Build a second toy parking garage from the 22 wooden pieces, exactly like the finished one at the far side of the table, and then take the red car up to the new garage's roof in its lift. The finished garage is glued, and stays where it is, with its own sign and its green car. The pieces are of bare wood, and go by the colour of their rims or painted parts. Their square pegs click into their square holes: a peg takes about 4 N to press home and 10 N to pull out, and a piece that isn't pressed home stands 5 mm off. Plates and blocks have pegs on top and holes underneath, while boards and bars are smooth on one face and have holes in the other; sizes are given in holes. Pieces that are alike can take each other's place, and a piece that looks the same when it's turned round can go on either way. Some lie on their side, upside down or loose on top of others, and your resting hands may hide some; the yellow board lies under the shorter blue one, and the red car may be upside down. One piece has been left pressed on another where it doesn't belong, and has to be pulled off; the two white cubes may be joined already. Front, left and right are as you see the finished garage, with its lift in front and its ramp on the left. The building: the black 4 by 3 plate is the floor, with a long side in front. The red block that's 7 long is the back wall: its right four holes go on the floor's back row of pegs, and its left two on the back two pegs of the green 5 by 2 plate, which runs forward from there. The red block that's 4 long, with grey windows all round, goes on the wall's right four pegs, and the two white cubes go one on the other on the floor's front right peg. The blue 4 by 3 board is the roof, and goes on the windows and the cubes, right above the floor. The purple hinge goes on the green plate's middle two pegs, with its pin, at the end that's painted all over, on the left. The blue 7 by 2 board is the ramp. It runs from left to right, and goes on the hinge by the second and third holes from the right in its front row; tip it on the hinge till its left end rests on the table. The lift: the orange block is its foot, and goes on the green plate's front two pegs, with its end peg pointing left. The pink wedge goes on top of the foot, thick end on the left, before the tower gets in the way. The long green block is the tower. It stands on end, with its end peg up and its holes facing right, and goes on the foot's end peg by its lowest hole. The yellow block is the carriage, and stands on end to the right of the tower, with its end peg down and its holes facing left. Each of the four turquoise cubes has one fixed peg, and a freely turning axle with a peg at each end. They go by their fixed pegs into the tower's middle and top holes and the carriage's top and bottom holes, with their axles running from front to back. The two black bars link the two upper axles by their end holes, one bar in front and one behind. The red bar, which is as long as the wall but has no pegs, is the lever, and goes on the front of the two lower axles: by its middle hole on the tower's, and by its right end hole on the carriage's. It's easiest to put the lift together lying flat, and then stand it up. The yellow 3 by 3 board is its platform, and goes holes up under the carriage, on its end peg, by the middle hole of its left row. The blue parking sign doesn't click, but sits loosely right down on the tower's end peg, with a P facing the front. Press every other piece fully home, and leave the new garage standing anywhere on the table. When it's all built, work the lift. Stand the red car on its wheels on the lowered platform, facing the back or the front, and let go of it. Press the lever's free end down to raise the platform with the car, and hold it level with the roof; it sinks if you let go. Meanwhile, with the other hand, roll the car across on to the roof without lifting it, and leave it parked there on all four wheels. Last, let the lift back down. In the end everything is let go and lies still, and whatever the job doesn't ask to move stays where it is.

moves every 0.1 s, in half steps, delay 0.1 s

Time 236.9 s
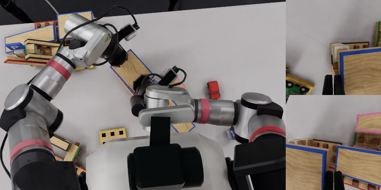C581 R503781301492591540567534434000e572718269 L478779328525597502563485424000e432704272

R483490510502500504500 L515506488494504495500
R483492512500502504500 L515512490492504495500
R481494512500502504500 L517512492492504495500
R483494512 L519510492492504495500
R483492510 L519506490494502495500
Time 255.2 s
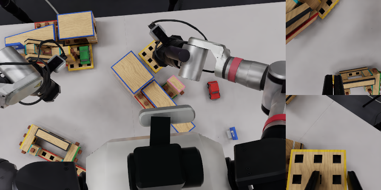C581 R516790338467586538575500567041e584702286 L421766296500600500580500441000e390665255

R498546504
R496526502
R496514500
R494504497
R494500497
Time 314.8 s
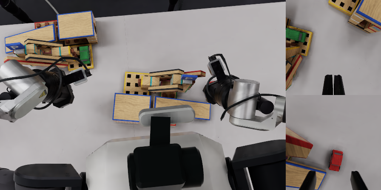C581 R562776302492593536592493537053e620686262 L439766296524597511540501408000e389680241

R514568501501524508500
R506536503500512504500
R501512506e490520479
R500504502e494514481
hold
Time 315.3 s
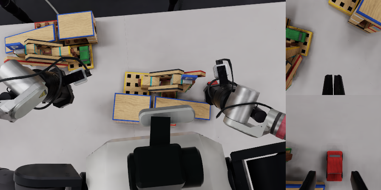C581 R565792301493592538599500517053e615701248 L439766296524597511540501408000e389680241

hold
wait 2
R500504502
R500508504
R499516508
R499522512e479530474
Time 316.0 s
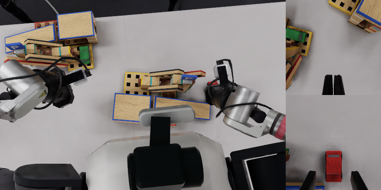C581 R566793301494592538599500516053e615702247 L439766296524597511540501408000e389680241

R497526512e473536467
R499528508
R499518508
R497510508e482518480
R496506504500498500460e486516478
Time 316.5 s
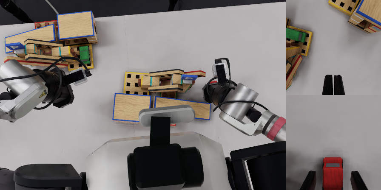C581 R565799304494592538599500516053e610707244 L439766296524597511540501408000e389680241

R500504498500500502460
R502500500500500500463
R500502496498500500471
R500502496498500500471
R500502496500500500471
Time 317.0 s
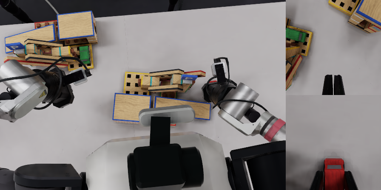C581 R565800305493592538599500517030e608709241 L439766296524597511540501408000e389680241

hold
hold
hold
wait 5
R500494498
R500488498
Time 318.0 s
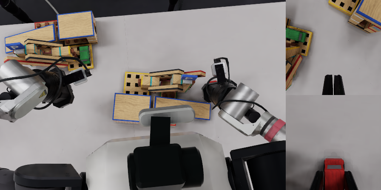C581 R565800305493592538599500517030e608709241 L439766296524597511540501408000e389680241

R500464502
R498446504500498500490e509492487
R491418513500496500490e513488491
R484400516500496500490
R481384524502492500490
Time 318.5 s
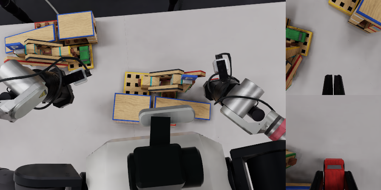C581 R564786305493593537598500518030e611706241 L439766296524597511540501408000e389680241

R479380526500492500490
R479376530500492500490
R477376530502492500490e511472551
R465396541502488500490e499478568
R454416549502484500490
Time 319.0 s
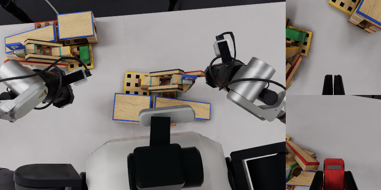C581 R558756312490593535597501525030e615699253 L439766296524597511540501408000e389680241

R435446563502478498490
R418472574500474500490e449490603
R400488570500470500490e439486602
R396492567502468498490
R384496550500466502490
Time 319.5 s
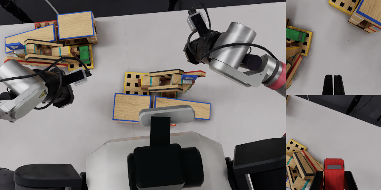C581 R538746328483593532589500546030e604696276 L439766296524597511540501408000e389680241

R379496537500468502490
R377498521502470500490e419482564
R374500511502468502490e419474558
R393520503502472500490
R408540496502478500490
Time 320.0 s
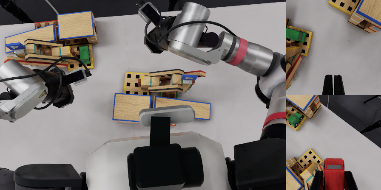C581 R510747335474593527573501568030e584695291 L439766296524597511540501408000e389680241

R434574493502484500490
R452596495502488500490
R469618491500492498490
R469622493500494500490
R475620491500494500490
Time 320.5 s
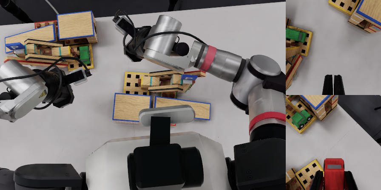C581 R492770334469592525563500578030e567702289 L439766296524597511540501408000e389680241

R475616493500492500490
R481594494
R487574495
R492542497
R496520500
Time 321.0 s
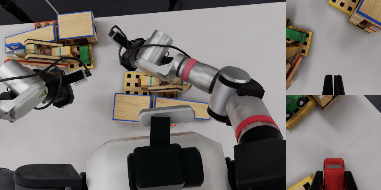C581 R487795332468592523560501580030e553708284 L439766296524597511540501408000e389680241

R498506502
hold
hold
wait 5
R500508500
R502518500
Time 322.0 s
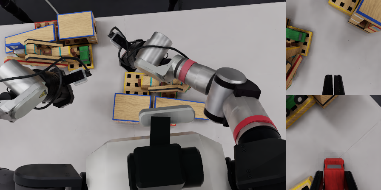C581 R487796332468592523560500580030e551708283 L439766296524597511540501408000e389680241

R502518498
R500510498
R500504500
hold
hold
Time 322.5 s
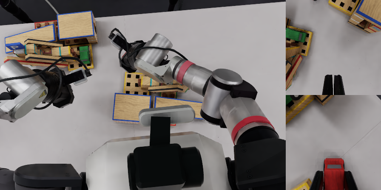C581 R487799332468592523560500580030e549709282 L439766296524597511540501408000e389680241

hold
hold
R500500500500498500514
R500500500500498500514
R500500500500500500512
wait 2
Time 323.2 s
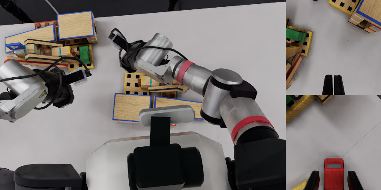C581 R487799332468592523559500581042e549709282 L439766296524597511540501408000e389680241

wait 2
R502494498
R504486496
R515472494
R519460488
R534442487
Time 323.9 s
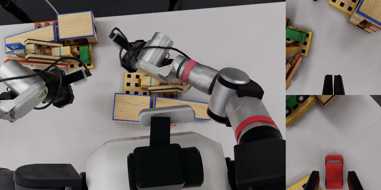C581 R488796332468592523559500581042e553709283 L439766296524597511540501408000e389680241

R544430487
R560420488500498496500
R570412487498496496500
R580410488498494496500
R584410489498494496500
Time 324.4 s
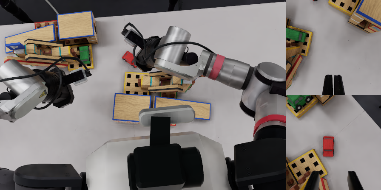C581 R502774328470593522557499582042e577703286 L439766296524597511540501408000e389681241

R590418485498496496500 L511506507502496498500
R596424486499494494500 L523514514502492496500
R606442485497494494500 L543526527505486494517
R610454486497494494500 L558534538507482495517
R617480482497494494500 L568538541507482493529
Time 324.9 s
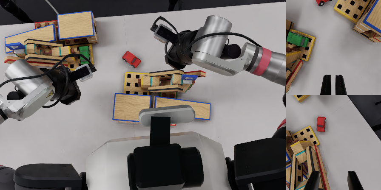C581 R527755325473595518553499585042e600690284 L445770300525596516547502412010e393687243

R617498482497492494500 L568540543507480493518
R619526480497494492500 L568542543507480493527
R615540482497494494500 L570540544507480491519
R603550481495496493500 L568540543505480490527
R592552486497498494500e526496461 L568540543505480490518
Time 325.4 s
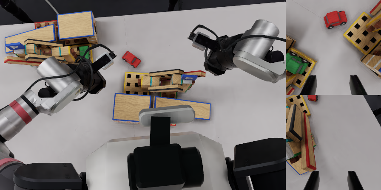C581 R556758321477596514546498589042e617679273 L462780312527592527563504423053e406703248

R564540487e515504469 L570540544507480491527
R541526490498500498500 L570542544507480491519
R518512498 L566540541505482490511
R508504499 L564538541505482490500
L549528531503486492500e564526505
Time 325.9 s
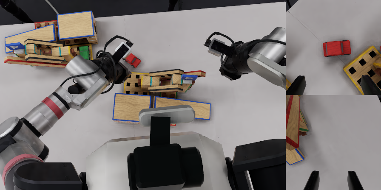C581 R568766319479597513545497589042e620679267 L478790322529589536575502434085e422713252

L534518522503490494500e546518501
L515510510502494496500
L506504501
L500500500
hold
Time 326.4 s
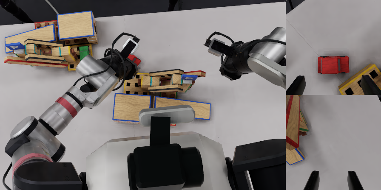C581 R568766319479597513545498589042e620678267 L485794327530587540580500440085e432717253

L504506502
L505510507
L513520513
L514528516498498500500
L515532514
L514530516
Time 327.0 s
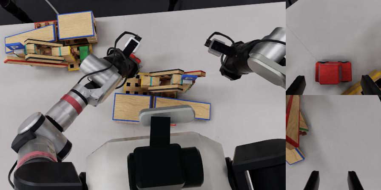C581 R568766319479597513545498589042e620678267 L487799330529587540581500441085e436717256

L511524511
L507516509
L504508504500502500460
L504500500502502500460
L502498500502500500460
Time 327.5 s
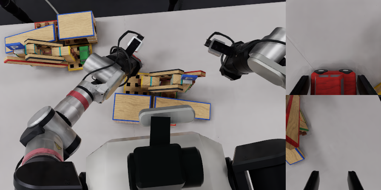C581 R568766319479597513545498589042e620678267 L489804332530587540581500441069e442717259

L500500500500500500460
L500500500500500500460
L500500500500500500460
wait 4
L500492500
L500486500
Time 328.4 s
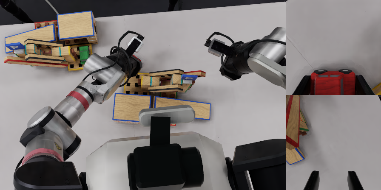C581 R568766319479597513545498589042e620678267 L489804332529587540581500441066e442717259

L486476501500508502490
L474468501498514502490
L448468498498532504490
L432468495497550506490
L430472480497564506490
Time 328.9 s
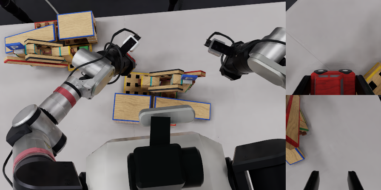C581 R568766319479597513545498589042e620678267 L482797331535588532568500427066e432713260

L445472468498574504490
L479476448498574500490
L511478437500570496490
L533488437501558494490
L534498449501542494490
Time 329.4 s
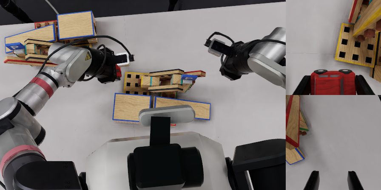C581 R568766319479597513545498589042e620678267 L476791318547588504510500400066e422706264

L525510469500524496490
L516518484500510498490
L503516494
L502512498
L500506500
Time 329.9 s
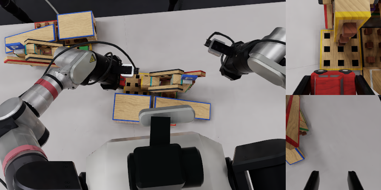C581 R568766319479597513545498589042e620678267 L480794312549587497493500400066e424707264

hold
hold
hold
L508502501
L514506499
L522510498
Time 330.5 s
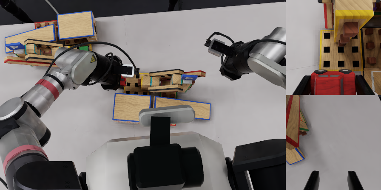C581 R568766319479597513545498589042e620678267 L481794312550587497494500400066e425708264

L526512499
L530514499
L530514499
L520512500
L512510501
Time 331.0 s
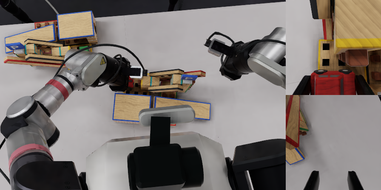C581 R568766319479597513545498589042e620678267 L488798312550587497494500400066e431710265

L504508500
L502506500
hold
hold
hold
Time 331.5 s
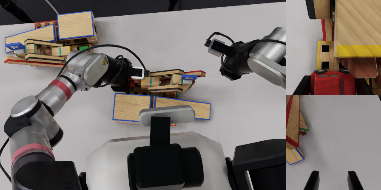C581 R568766319479597513545498589042e620678267 L489799312550587497494500400066e433710265

hold
hold
L500502500
L500504500
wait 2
L500502502
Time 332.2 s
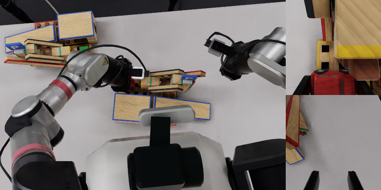C581 R568766319479597513545498589042e620678267 L489800312550587497493500400066e433710265

hold
hold
hold
hold
R498488498502488500500 L500500498498502500514
R494474497504476498500 L500500498498502500514
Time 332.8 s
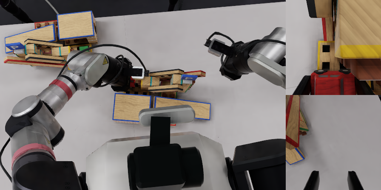C581 R568766319479597513545498589042e620678267 L489800312550587497494500400066e433710265

R486446499509454495500 L496494500500500500512
R480424498513434493500 L494488501
R478420498517422494493 L482474502
R476428495519416492493 L478462502
R474446495519414492490 L475454509500500502491
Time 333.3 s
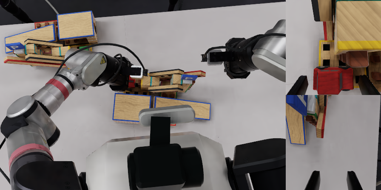C581 R565750317479597511488487598038e622668269 L487796312550587497493500400078e430709265

R474462495519412494494 L480450514500500502491
R477476493517414494491 L487452525502500504479
R477484493517414494493e495510506 L493458527502502504483
R473488493519414494491e495516506 L497464526502502504475
R473488491519414496494 L497470524500500504483
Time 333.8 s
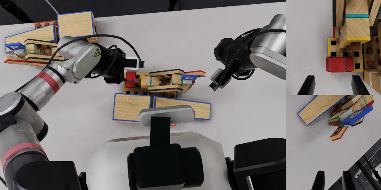C581 R559743315477597508419477554024e622665271 L484785317547588497493500400051e424704267

R475488493519412496491 L499472524500500504475
R475488493519414496493 L499470526499500506482
R473490491519414496492 L499470524499502506477
R473490491519414496495 L499470524502502504485
R473496491521414496495 L501470524500500504485
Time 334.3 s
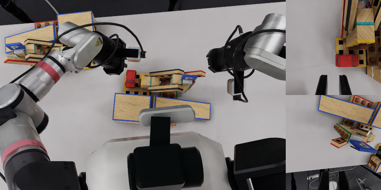C581 R554740313476597506404478481012e621666272 L484778322544590497493500400015e425700272

R475504491520412498500 L499468524500500504493
R475524491520412498494e489534507 L502474520
R475540493520416498500e485544508 L501482514500500504500
R477554491518422498500 L499492508
R479560494516428498500
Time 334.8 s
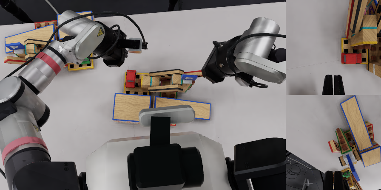C581 R547746311475597504457493410000e618672275 L484771328541591497494500400000e427697276

R485546494510450499500
R488532497506470501500
R494514501504486500500
R496504502
R498500502
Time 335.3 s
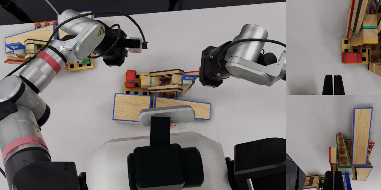C581 R545755309474597503489500401000e615678276 L484771328540591497493500400000e427697276

R496498502
R496498502
R496498502
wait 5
R500504500
R500506500
R500512500
R498518500
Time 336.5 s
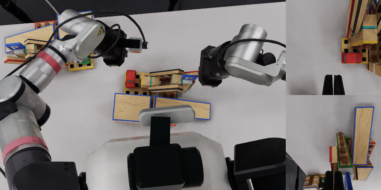C581 R544755310474597503489500401000e615679276 L484771328540591497493500400000e427697276

R500522500
R502524500
R510526499
R514526498
R520526498
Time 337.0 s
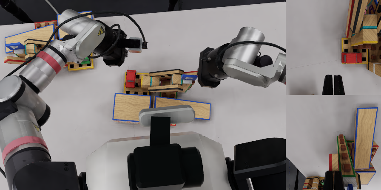C581 R544760310474596503489500401000e614681276 L484771328540591497493500400000e427697276

R523528496
R521530496
R519530496
R516530498
R514532498
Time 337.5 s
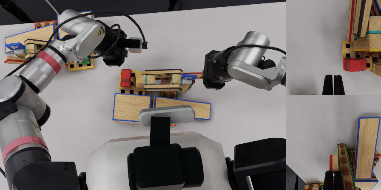C581 R550767310474597503489500401000e615682274 L484771328540591497493500400000e427697276

R512532497
R510532497
R508534497
R506534497
R504530496
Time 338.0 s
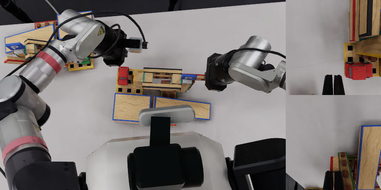C581 R553776310474597503489500401000e614686272 L484771328540591497493500400000e427697276

R502526498
R502522498
R500518498
R500514498
R500510498
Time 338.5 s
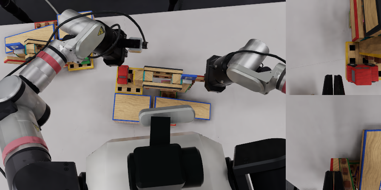C581 R554781310474597503489500401000e613689272 L484771328540591497493500400000e427697276

R500506498
R500504498
R502502498
hold
hold
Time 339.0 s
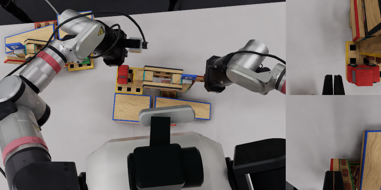C581 R553782310474597503489500401000e613689272 L484771328540591497493500400000e427697276

hold
R502504498
R502506498
R500506500
hold
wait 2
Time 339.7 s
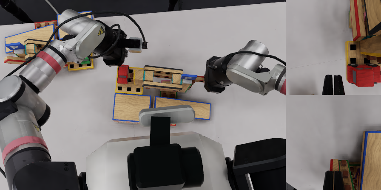C581 R554783310474597503489500401000e613690271 L484771328540591497493500400000e427697276

hold
L500504498
L500508498
L499518494
L499526492
L499528490500498500500
L499526492
L497520488
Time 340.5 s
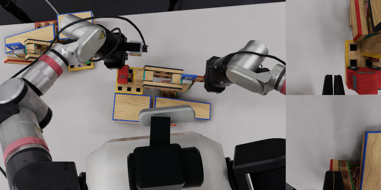C581 R554783309474597503489500401000e613690271 L484775326540591497493500400000e428699275

L498514484
L496506481
L496502479
L496502479
L496502477
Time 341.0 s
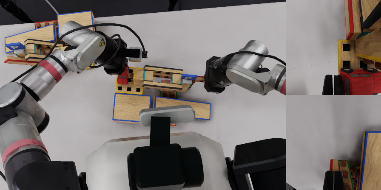C581 R554783309474597503489500401000e613690271 L484778322541591497494500400000e425700272

L496502477
L496500477
L496500477
L496502479
L496502477
